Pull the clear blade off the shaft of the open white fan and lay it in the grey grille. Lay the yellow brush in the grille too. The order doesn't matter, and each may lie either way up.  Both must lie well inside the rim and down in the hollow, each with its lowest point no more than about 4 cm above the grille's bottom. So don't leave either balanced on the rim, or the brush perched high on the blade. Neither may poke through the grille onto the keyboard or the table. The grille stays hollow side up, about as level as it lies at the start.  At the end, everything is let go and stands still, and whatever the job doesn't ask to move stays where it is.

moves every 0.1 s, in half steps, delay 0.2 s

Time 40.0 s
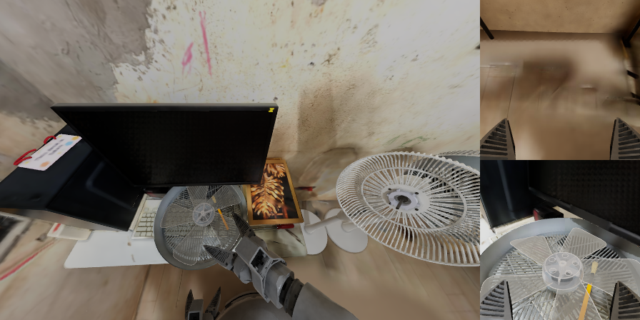C554 R486630272437557553564500577118e579603157 L467717222495587548600501509119e467610104 E500533

done
